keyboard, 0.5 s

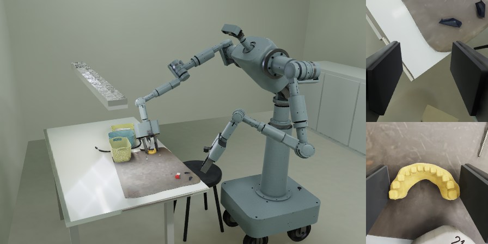R -191 848 1823, 22 90 -37, -85 -1 -53, 63. L 108 768 1449, -47 88 8, 17 0 99, 46. Camera 866, 0 34 94, 100 0 0

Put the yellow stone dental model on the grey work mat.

R> x6 L> x1
